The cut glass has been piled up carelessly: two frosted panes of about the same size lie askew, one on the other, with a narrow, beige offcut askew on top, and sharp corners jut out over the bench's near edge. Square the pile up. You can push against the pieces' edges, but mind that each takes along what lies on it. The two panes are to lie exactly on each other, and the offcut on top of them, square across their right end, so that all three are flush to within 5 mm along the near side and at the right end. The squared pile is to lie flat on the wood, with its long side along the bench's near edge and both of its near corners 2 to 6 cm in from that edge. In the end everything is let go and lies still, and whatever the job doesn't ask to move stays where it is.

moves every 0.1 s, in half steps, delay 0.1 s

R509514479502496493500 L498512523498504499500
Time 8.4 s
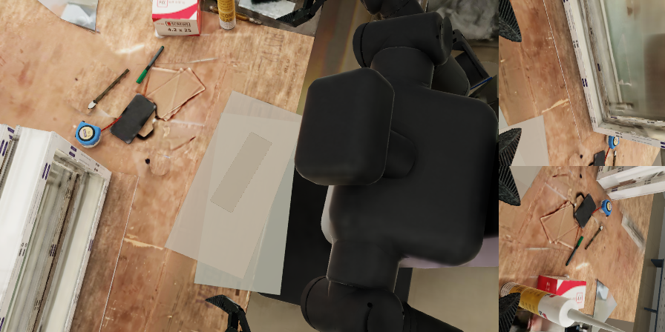C577 R508745410417555489486498599095e610727351 L463750225430559541551500586095e592709201

R515530458505492488500 L495524547495508497500
R527552426507488479500 L494540587495516495500e452502433
R538568406508484471500e576430480 L490552609492522494500e422516418
R539572397508482471500e582414495 L497564621488530489500
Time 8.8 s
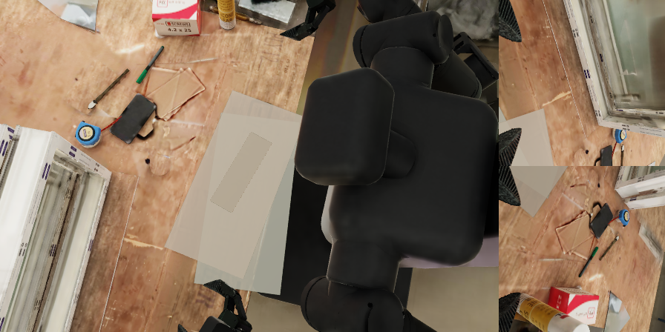C577 R512752401424564488480495598095e616723348 L462757236434562542556503583095e584711194

R545576396508480469500 L492562623487532489500
R545578396507482467500 L487560620485538490500
R541578397508482469500 L485560616482542488500
R537580396506480469500e526442561 L483562609478546488500
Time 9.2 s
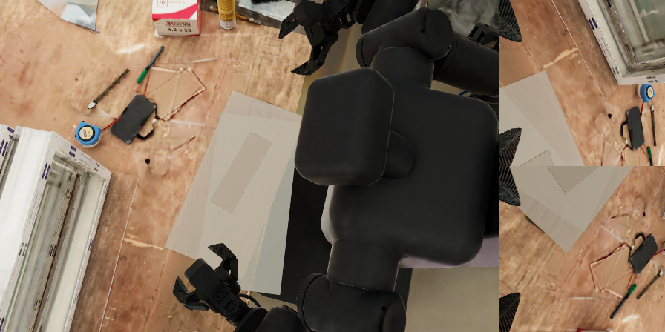C577 R519767382441580486468493594095e627709349 L461771259452573548574504567095e556721183

R537584398506480469500e509460583 L481564607473552487500
R538586402508476469500 L480562591471556487500
R533590403506478469500 L480558576471558485500
R520582426505480476500 L480558554469556486500
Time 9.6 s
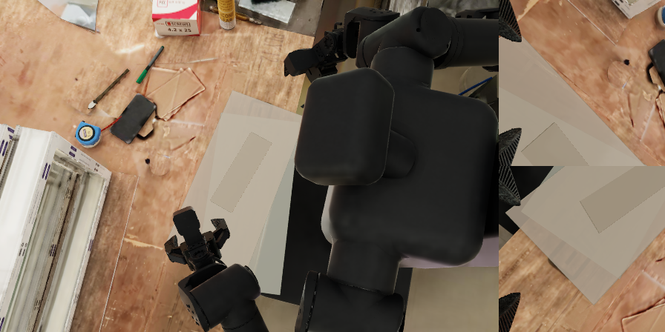C577 R527785364463592486456496590095e628704363 L461786279480586546594503535095e517725187

R509574445505482482500 L478554540470554488500
R502556472504488486500 L481544520472548489500
R496540487502492491500 L483536513476542490500e402446559
R493520498e482520501 L487524506483530492500
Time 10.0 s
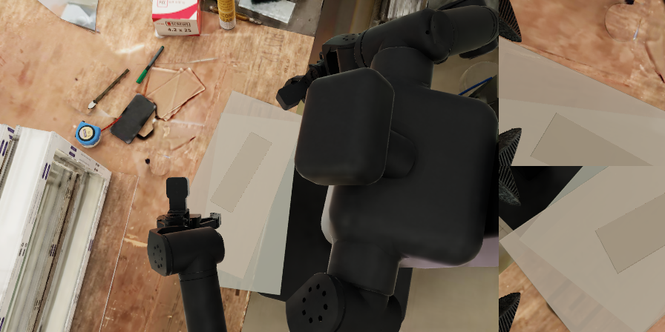C577 R530799355477596486447499585095e618712373 L460797286506595531600494498095e488716198

R498506499 L487514499487520498500
L491506498494510500500
L496502501
hold
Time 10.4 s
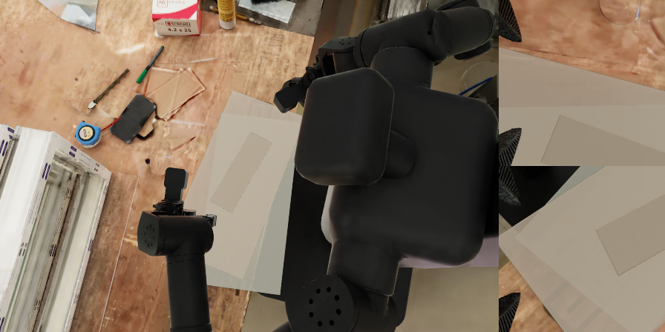C577 R530800355478597486446499584095e616713373 L459800286512597523599491486095e480711204

hold
hold
R499516502 L499520498
R499530504 L499538496
R502532506 L505540495
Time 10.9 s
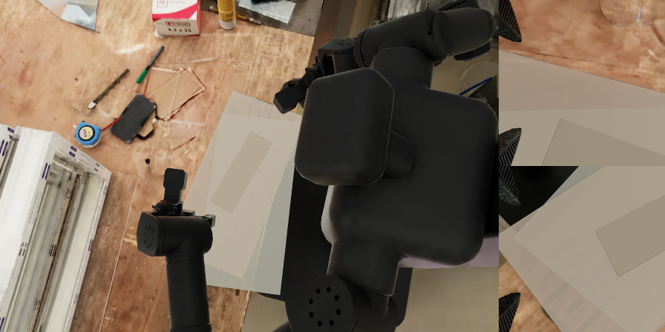C577 R530802355478596486446500584095e616714373 L458802286511597523599492486095e481712204

R501528504 L505532496
R498516499 L509518495
R498508494502500499500 L516510489
R495502491 L522504481
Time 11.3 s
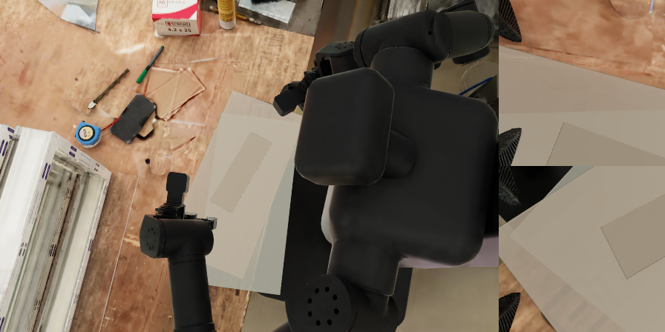C577 R530807355478597486446499584095e616715371 L459807285512597523599491486095e482713204

R495500489 L524502476
R493498490 L526500476
R492498488 L530502473
R492500486 L530502475
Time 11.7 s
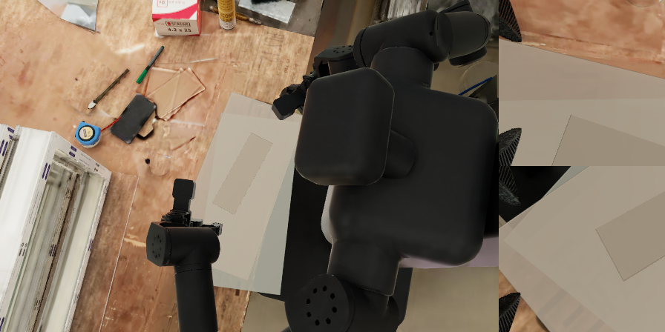C577 R529807353478597487446499584095e615717371 L462807281511597523599492486095e484713199

R489498482e496512487 L533502476
R491498482e496512485 L535502477
R490500478 L535502477
R490500480 L538502479
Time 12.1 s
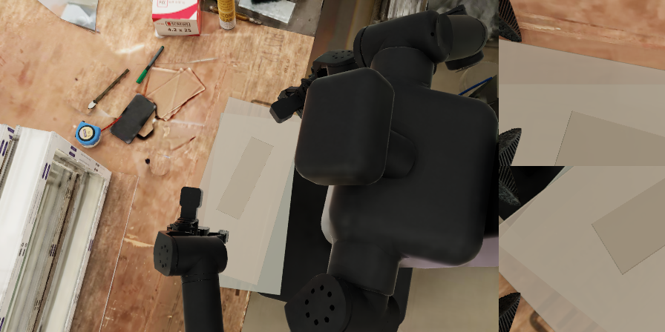C577 R528807351478597488446498584095e613719370 L467808276510597523599493487096e487712195

R490498480 L538500479
R490498480 L538500481
R488498479 L538500481
R486498481 L537502483
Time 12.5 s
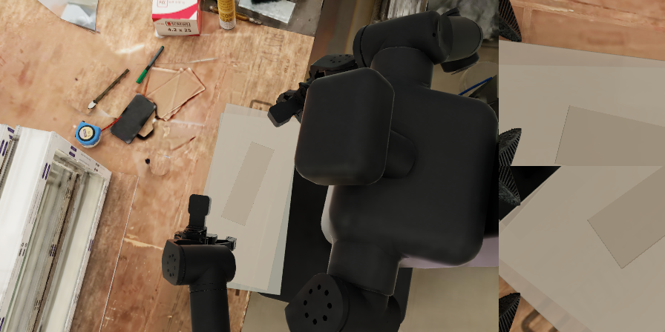C577 R527807349479597488446499584095e611721369 L471808272510597523599493487096e490711190

R487498483e496510485 L535502486
R488498489e499508484 L531500491
R490498488 L527500494
R491498492 L521500500
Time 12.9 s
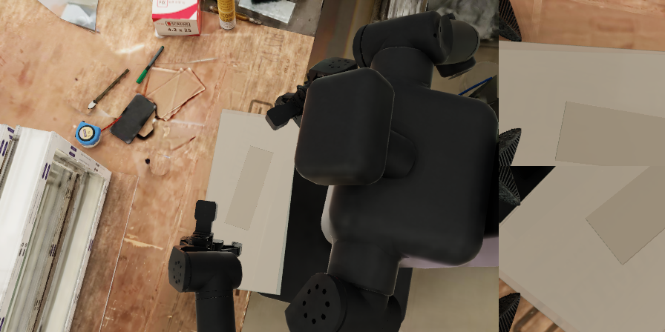C577 R526807347479597488446499584095e610722367 L475808268510597523599493487096e492710187

R494498493 L518500503
R502496499 L511492503
R510496505 L507484502e504502499
R511496509501486496500 L511472488499498498500e510494485
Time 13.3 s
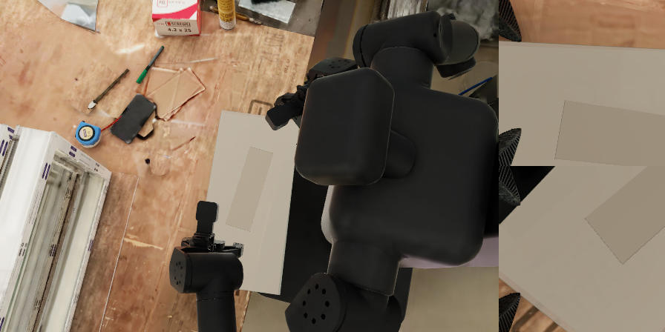C577 R525807347478597487446499584095e610722368 L476807268511597523599492487096e493710186

R511500516504474491500 L518466470496494501500
R495500520507470494500e468496555 L543468440493492504500
R491500519507470496500e471496544 L567474423491492507500
R495502512505472496500 L587490411488492503500
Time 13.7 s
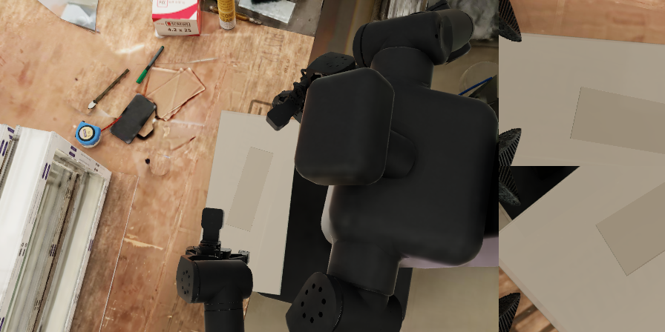C577 R527806349485598486433500574095e607720376 L481801260508598520599494491096e498706180

R494502516506474498500 L589498412490492503500
R496502516506474498500 L592508413490490503500
R496500516506474498500 L594516413488490501500
R496500516506476498500 L583524428490492501500
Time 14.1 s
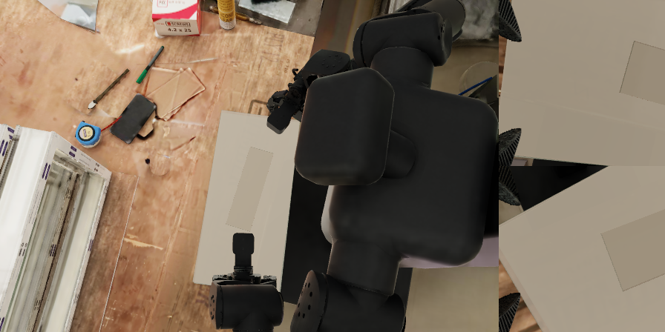C577 R526807350489598486420500560095e602719384 L497801242502599513600498499096e508699170

R497500518505476496500 L572530440492494500500
R498500515503476497500 L548532463494496500500
R495500518504478499500 L527532480496496499500
R499506513504488499500 L506524498
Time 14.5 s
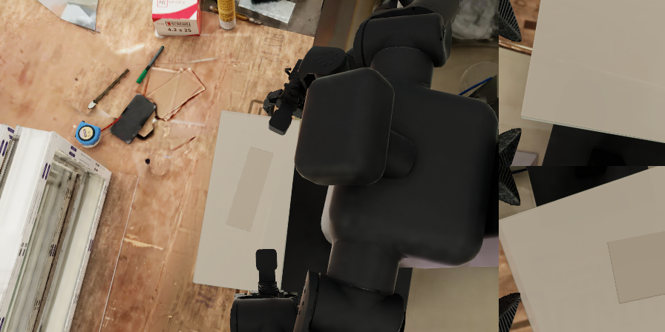C577 R525807353493599487411500545095e598716390 L508807232500600508600500503096e514696166

R500508506 L497518503
R501508502 L493510506
R499506502 L495506504
R500504500 L499504502
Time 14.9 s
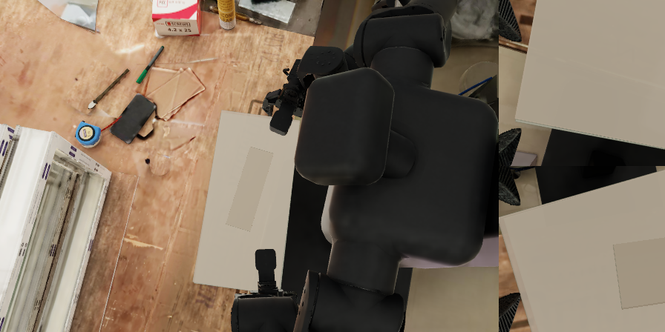C577 R525808354494599488409500542095e597715391 L508810232500600507600500504096e515698167

R500504500 L501506502
L501506502
L501506502
L501506502
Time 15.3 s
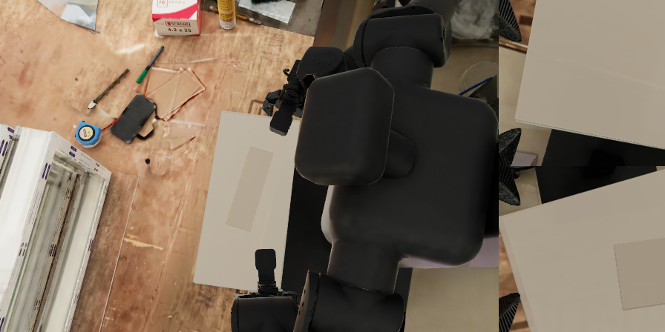C577 R525808354494599488409500542095e597716391 L508810232500600507600500504096e515698167

L501506502
L501506502
L501506502
L501506502
L501506502
L501506502
L501506502
L501506502
L501506502
L501506502
R499498498 L500500500
R497494497 L502494499500498500500
R496494493 L501494504499492502500
R493496490 L501494504499488504500
R495498489 L502496514501488504500
R497498488 L502498514501486504500
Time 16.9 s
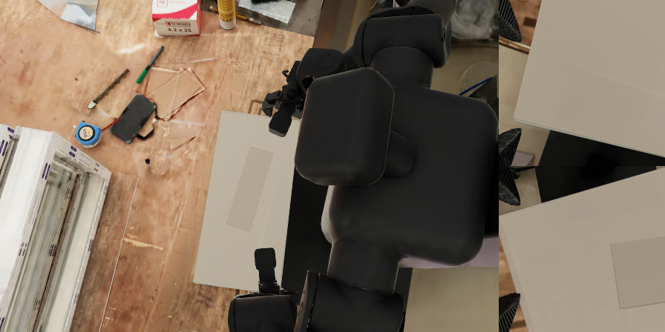C577 R525808353494599488409500542095e596716391 L508809232497600506600502510096e516700167

R499498490 L502498516501486504500
R500498492 L501500510499488502500
R500498500 L502502506501492502500
R502500508 L501502504e490496501
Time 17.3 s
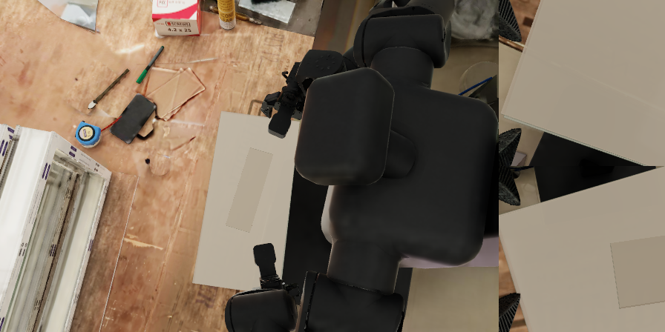C577 R524808352494599488409499543095e596717391 L508808235494600506598505518096e518704168

R502502508 Le484492501
R502504508 L493500496
R501504504 L495500497
R501504504 L499500498
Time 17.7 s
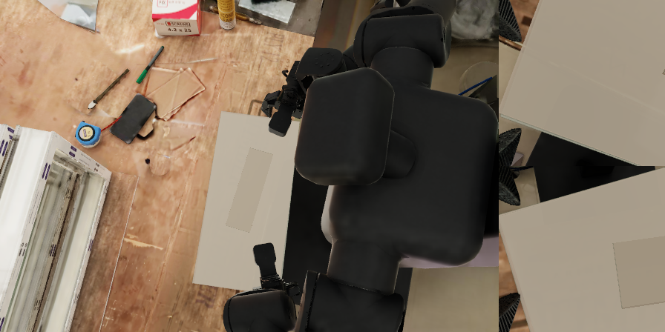C577 R525808353494599488409500542095e596716391 L508809235494600507598505519096e517703168

R501504504
R503504503
R503504503
R505504503
R505504503
R505504503
R505504503
R505504503
R505504503
R505504503
R505504503
R505504503
R505504503
R501498504503500503500
R497492505505500509500 L498500501
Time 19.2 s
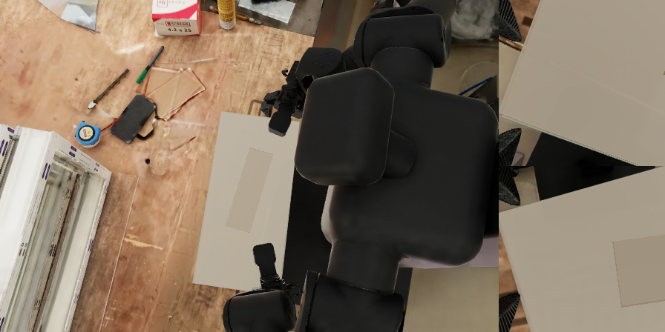C577 R524808353493599488409498542095e596716391 L508809235494600507598505519096e517703168

R495492504502500508500 L490500501
R491496505 L482500501
R487496506 L474500503
R485496506 L470502504500502500500
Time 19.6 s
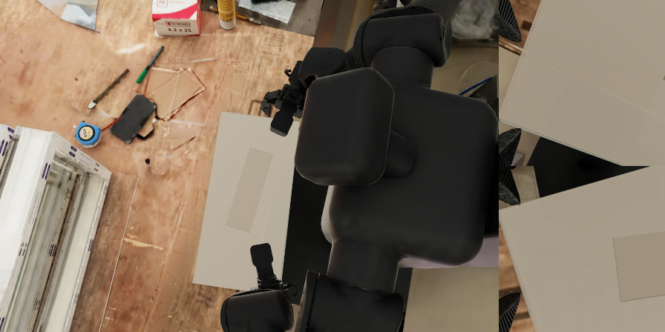C577 R523808354489599489409495542095e597715391 L506809235495600506598504519096e516703168

R479496506502504501500 L456500506501504502500e476500509
R475496507 L448498509502504506500
R473496506501504502500 L445498510500504506500
R475496507501504502500 L449498510
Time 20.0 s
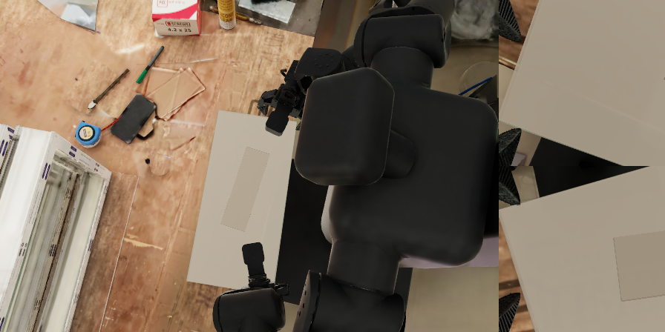C577 R521808354490599489410496544095e595717390 L501809235496600506599503516096e513703169

R476496509501506502500 L449498512501504504500
R475496507501506502500 L448498513502504506500e475494507
R473496508501504504500 L449496512502504506500
R473496508503504503500 L449496510501504504500
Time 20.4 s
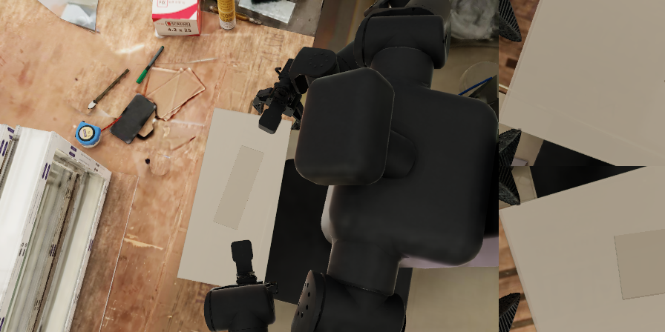C577 R517808355490599489412496547095e593719389 L494809236496600506599503514096e509703171

R475496507502504501500 L449496510501504504500
R474496505501504502500 L449498512501504504500
R473496508501506504500 L452498514501504504500
R475496507501506504500 L450496514501504504500
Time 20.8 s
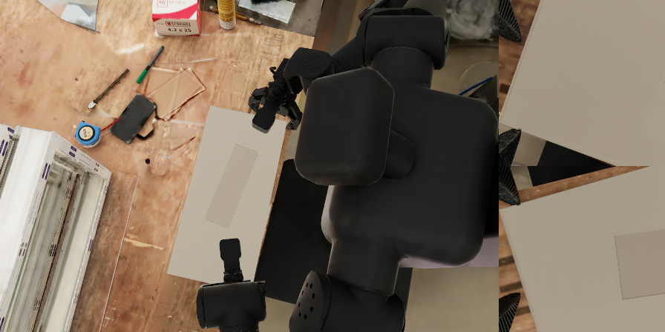C577 R514808355490599490413496549095e590722389 L487809237497600506599503511096e505703173

R475496507 L450496514503506503500
R475496507502504501500 L451496516503506503500
R479496506 L460496512
R480496504501504502500 L465496510
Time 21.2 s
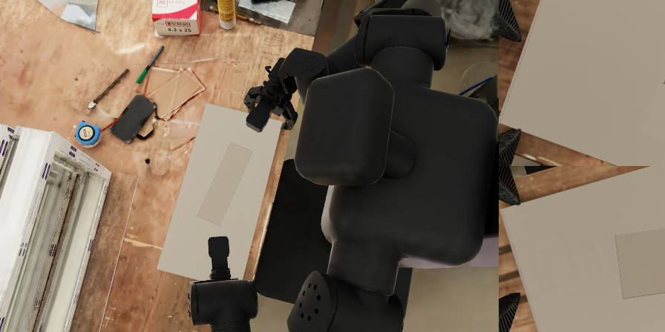C577 R510808356489599490415496552095e588723388 L479809239497600506600503507096e502702174

R495494504 L493494506
R508492500 L513490502
R510492499 L515492502
R507496502 L509498502
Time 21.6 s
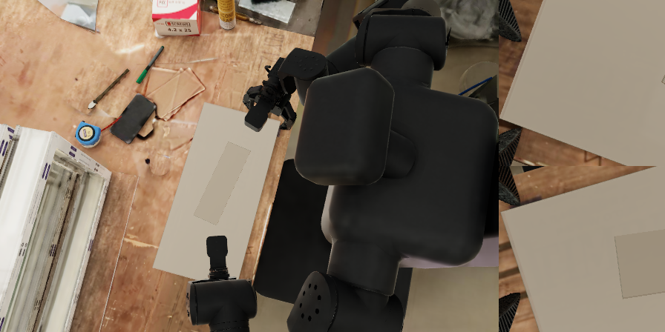C577 R510807356488599490415495553095e588724387 L479808239495600507600504507096e501702174

R499498504
R499498502
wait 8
R499488498 L499488496501502502500
R501476496 L498476492
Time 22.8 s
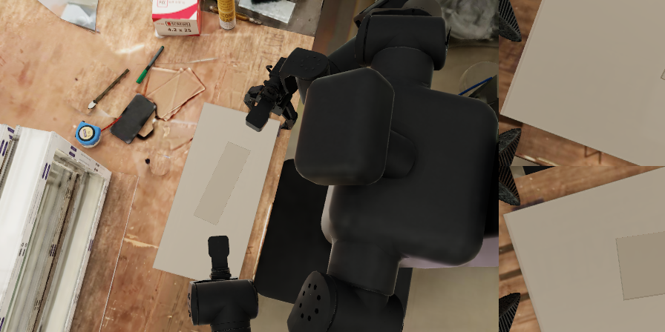C577 R511806356488599491415495553095e588723388 L480807240495600507600504507096e502701174

R487470475498498501489 L492468488504500501500
R473470458496496501489 L492462488508500500500
R447474426495492504490 L486450473514500498500
R428480402493490504495e417556451 L483440463518500499500
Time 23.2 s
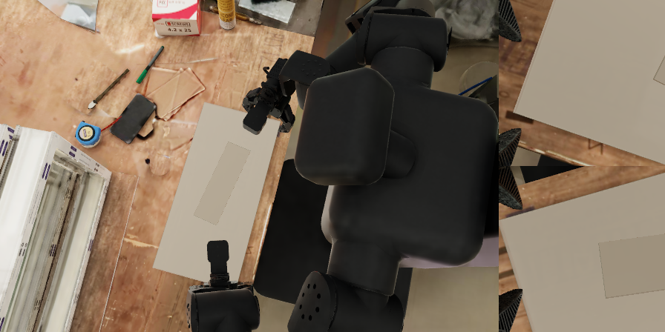C577 R508801350489599490415496552087e582726387 L479800238496599513600503506096e504693169

R418486388492490502500e410560432 L473440443518500499500
R418492386492490502500 L479446440518500497500
R418496386490490503500 L473458435515498500500
R419498390490490503500 L481468441512498499500
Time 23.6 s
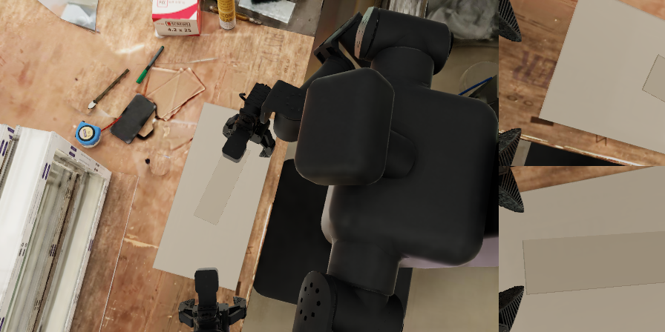C577 R494799329490598484411498546084e565735376 L475788231498596529600501505096e512670162

R429504404492492502500 L489482453508498498500
R440506413494492502500 L490490465504498499500
R458510439496496501500 L496496480
R473512458496496501500e485508461 L499500488
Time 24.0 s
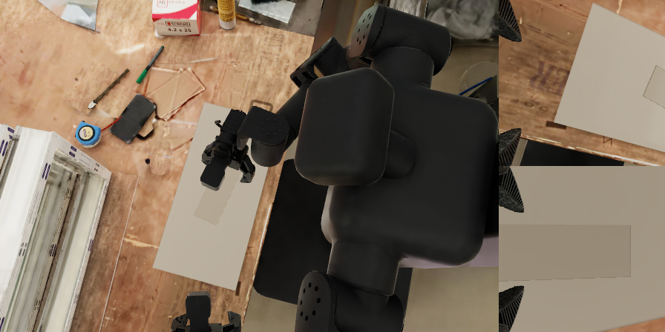C577 R481800312490597479409499541084e553739363 L472784224498594535600500505096e516661161

R488510480 L500500494
R498504492 L500500494
L500500494
L500500494
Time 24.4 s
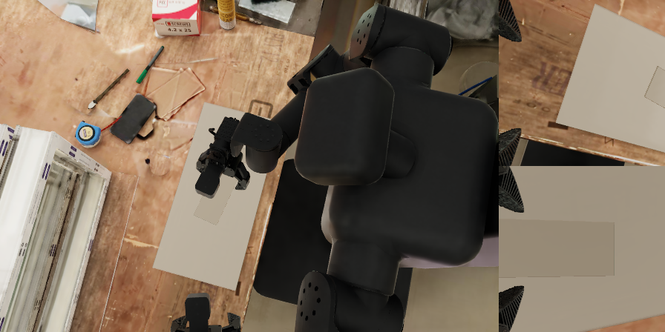C577 R479801308490597478408499540084e551740359 L472784224498594535600500505096e516660161

L500500494
hold
hold
hold
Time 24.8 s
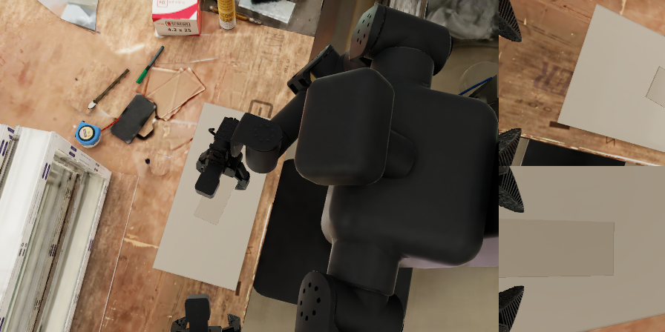C577 R479801308490597478408499540084e551740359 L472784223498594534600500506096e516660161

hold
R500504500
R500506500
R500506500500502500492
R500504500500502500492
R500502500500500500479
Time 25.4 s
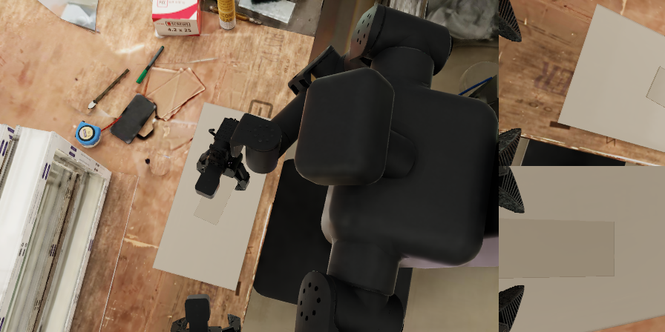C577 R479802308490597478408499540081e551740359 L472784223498594534600500506096e516660161

R500500500500500500482
R500500500500500500488
R502502501500500500492
R502502501502500499492
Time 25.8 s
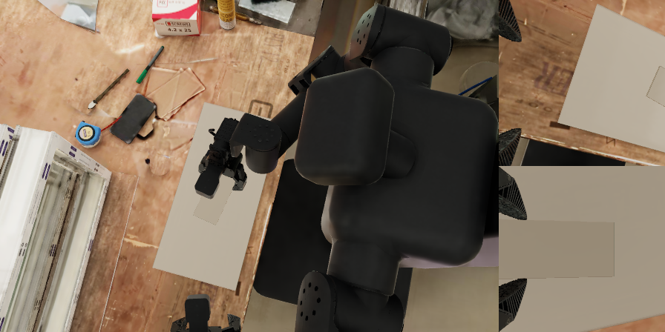C577 R478802308489597478409499540070e551740359 L472784223498594534600500506096e516660161

R502502501502500499492
hold
hold
hold
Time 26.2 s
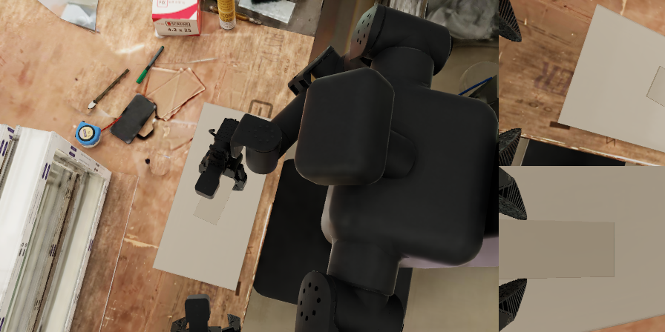C577 R479802308489597478409499540070e551740359 L472784223498594534600500506096e516660161

hold
R502498499
R502494499
R501492504500496500490
R498488507498494501490
R499488519498480501490
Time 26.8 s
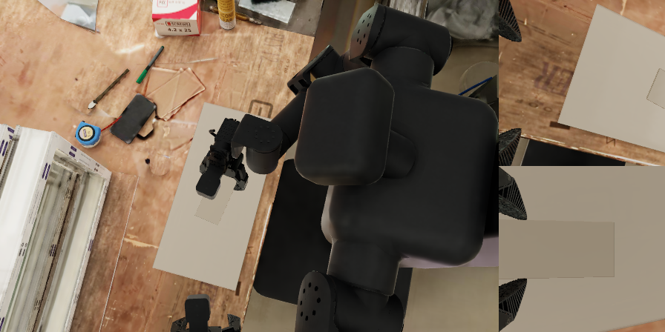C577 R480802308491597478408500539070e551740360 L472784223498594534600500506096e516660161

R502490530501468502490
R505492555501456504490
R509494562501444502490e501460598
R508496573503442503490e495450599
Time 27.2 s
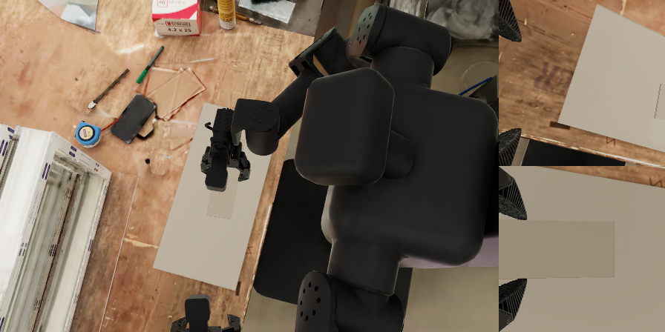C577 R482801313498597474401501511070e552736371 L472784223498594534600500506096e516660161

R504494574503442503490
R506494573503442503490
R503494576503442503490
R506496573503442503490
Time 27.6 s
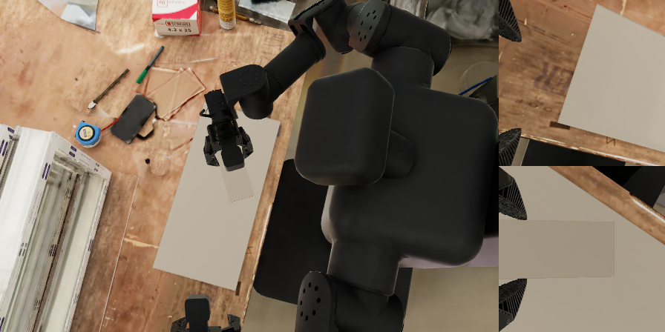C577 R486801325509597476406500467070e550727387 L472784223498594534600500506096e516660161

R506496571503442503490
R507496569502442501490
R503496570502442501490
R503496570501442502490
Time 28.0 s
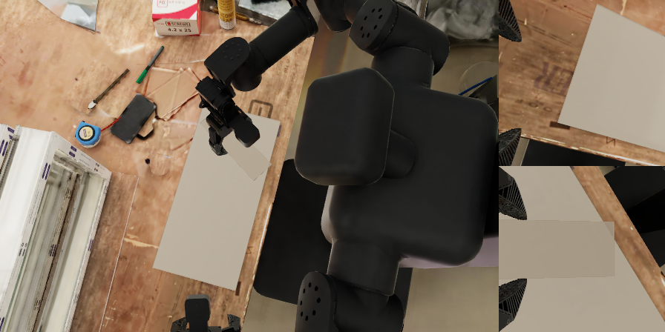C577 R489801338518597482430499429070e546718395 L472784223498594534600500506096e516660161

R505496567501442502490
R502498558502450501490
R499498546502458501490
R498498528501472502490
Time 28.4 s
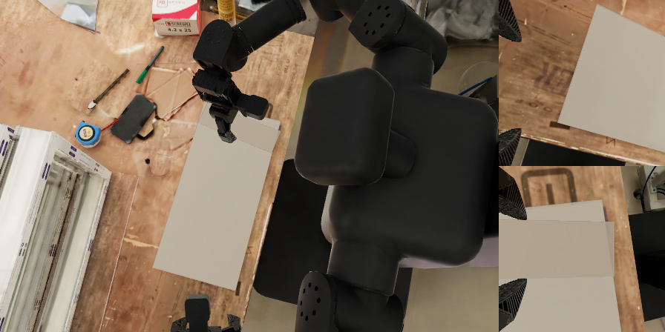C577 R492801350523597491463500407070e541713398 L472784223498594534600500506096e516660161

R494500516499482502490
R495500505499490502490
R496498501
R497496497
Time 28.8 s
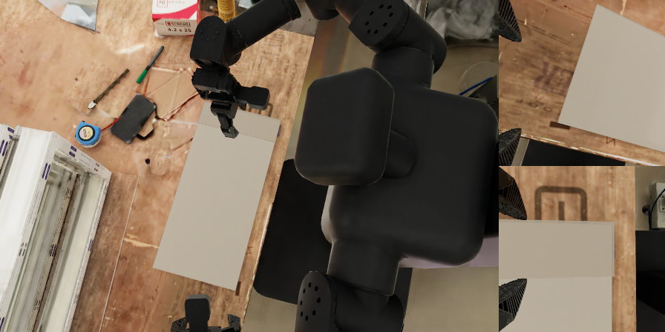C577 R492802354524597493474500403070e538712398 L472784223498594534600500506096e516660161

R497496497
R498496499
R498496499
R498498499
R498498499
R498496499
R498496499
R498498499
R498498499
R498496499
R497498497
R495498495
R495500495
R495502495
R497502497
hold
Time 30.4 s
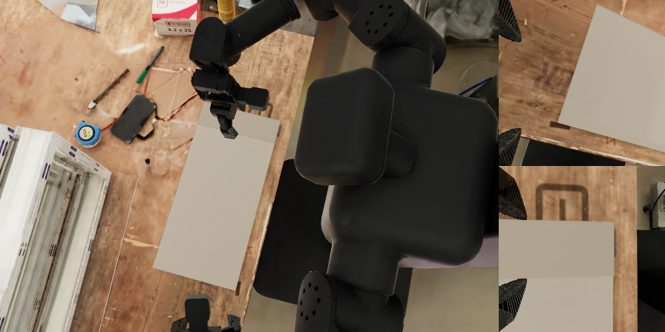C577 R491802353523597493474500403070e538712397 L472784223498594534600500506096e516660161

hold
hold
R499498498500502500514
R499498498500502500512
R499498498500500500510
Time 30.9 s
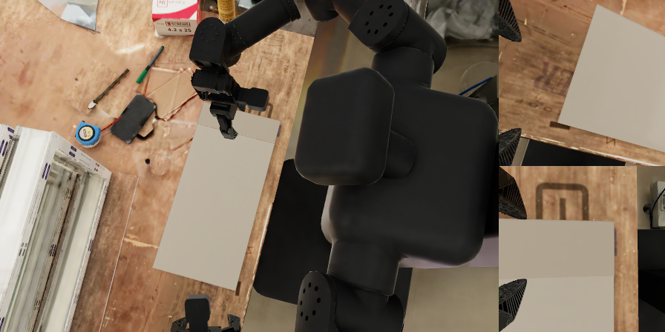C577 R491802353523597493474500404074e538712397 L472784223498594534600500506096e516660161

R500498500500500500505
hold
hold
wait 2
R498486501500500500513
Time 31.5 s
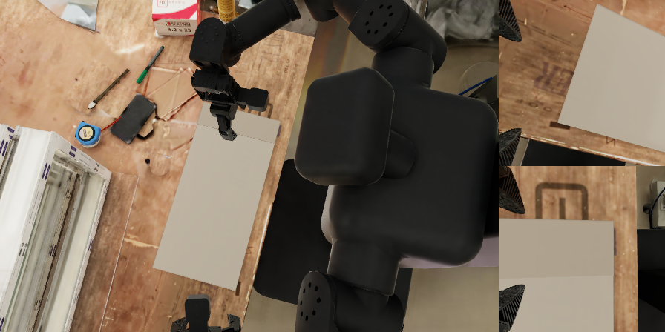C577 R491802353523597493474500404081e538712397 L472784223498594534600500506096e516660161

R498472501500500500513
R502442506501500502510
R507420510501500502505
R513416517
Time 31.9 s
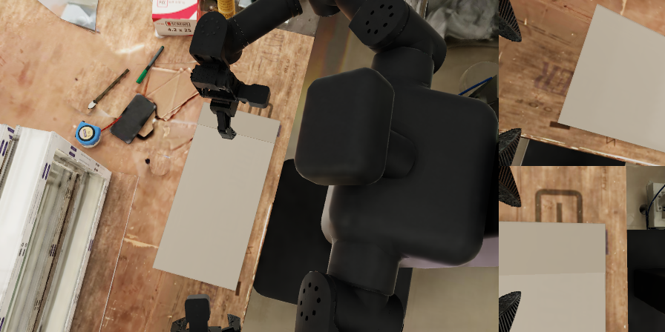C577 R493794353524597493473500404094e539709400 L472784223498594534600500506096e516660161

R518420520
R515442516
R510462514e509462524
R506482507e500472515
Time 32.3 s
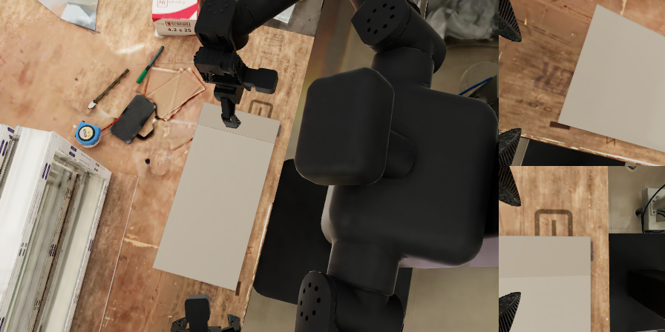C577 R496780355524597493473499404094e544703406 L472784223498594534600500506096e516660161

R498492509
hold
hold
hold
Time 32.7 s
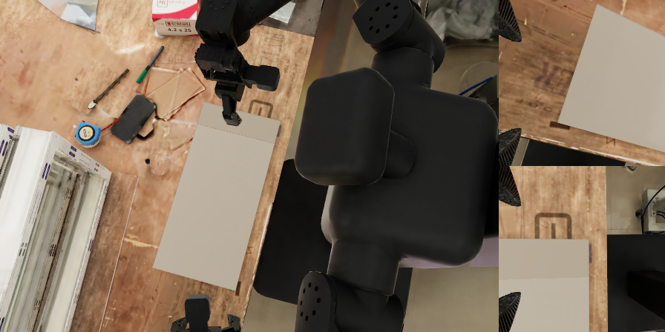C577 R496779356523597493474500404094e544700407 L472784223498594534600500506096e516660161

hold
hold
hold
hold
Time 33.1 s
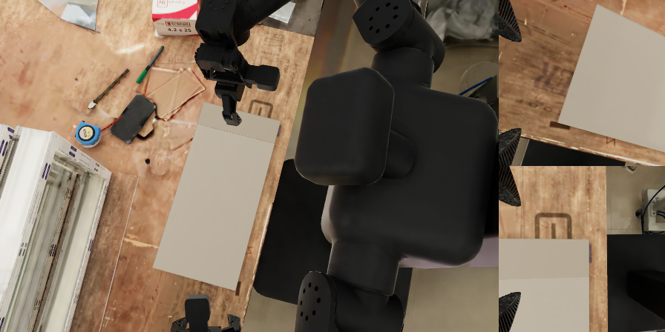C577 R496779356523597493474500404094e544700407 L472784223498594534600500506096e516660161

hold
hold
hold
hold
